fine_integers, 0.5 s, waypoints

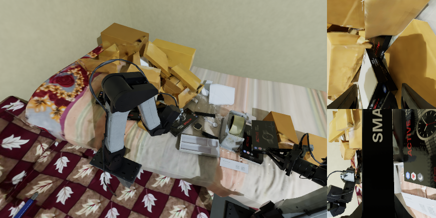R 282 -315 150, 47 80 -38, -16 -34 -93, 19. L 348 208 123, 83 39 -40, -28 -33 -90, 46. Camera -140 9 755, 60 23 -77, 37 -93 1
28248,-31473,14970,-19153,4828,-3675,1903,34767,20848,12287,-18544,9591,-8324,4623

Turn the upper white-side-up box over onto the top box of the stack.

28743,-31434,13623,-18885,4448,-3947,0,35680,23352,10604,-17221,9304,-6518,4618
